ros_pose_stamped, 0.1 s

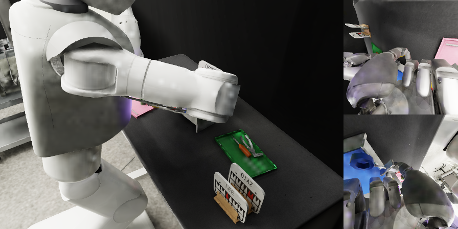R 369 -37 113, -9 7 -99, -78 -63 2, 15, tips -47 -81 194, -45 -105 194, -30 -74 98, -9 -79 96, 11 -86 85. L 278 65 105, -27 -52 -81, 60 57 -57, 0, tips -41 91 187, -44 98 190, -25 80 101, -5 81 94, 14 86 83. Camera -126 -782 819, 40 66 -63, 86 -52 0
right_pose: {position: {x: 0.3695, y: -0.0373, z: 0.1125}, orientation: {x: -0.900, y: 0.433, z: 0.054, w: 0.013}}
right_gripper: {position: 0.0153}
right_thumb: {thumb_x: -0.0473, thumb_y: -0.0814, thumb_z: 0.1939}
right_index: {index_x: -0.0450, index_y: -0.1045, index_z: 0.1939}
right_middle: {middle_x: -0.0300, middle_y: -0.0740, middle_z: 0.0981}
right_ring: {ring_x: -0.0089, ring_y: -0.0794, ring_z: 0.0958}
right_little: {little_x: 0.0110, little_y: -0.0862, little_z: 0.0846}
left_pose: {position: {x: 0.2780, y: 0.0650, z: 0.1052}, orientation: {x: -0.349, y: -0.885, z: 0.307, w: 0.031}}
left_gripper: {position: 0.0000}
left_thumb: {thumb_x: -0.0413, thumb_y: 0.0915, thumb_z: 0.1874}
left_index: {index_x: -0.0440, index_y: 0.0979, index_z: 0.1903}
left_middle: {middle_x: -0.0251, middle_y: 0.0798, middle_z: 0.1010}
left_ring: {ring_x: -0.0046, ring_y: 0.0814, ring_z: 0.0937}
left_little: {little_x: 0.0136, little_y: 0.0861, little_z: 0.0832}

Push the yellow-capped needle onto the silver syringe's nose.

right_pose: {position: {x: 0.3670, y: -0.0356, z: 0.1133}, orientation: {x: -0.901, y: 0.429, z: 0.059, w: 0.015}}
right_gripper: {position: 0.0000}
right_thumb: {thumb_x: -0.0476, thumb_y: -0.0808, thumb_z: 0.1942}
right_index: {index_x: -0.0449, index_y: -0.1043, index_z: 0.1938}
right_ring: {ring_x: -0.0090, ring_y: -0.0795, ring_z: 0.0957}
left_pose: {position: {x: 0.2831, y: 0.0619, z: 0.1072}, orientation: {x: -0.352, y: -0.883, z: 0.308, w: 0.025}}
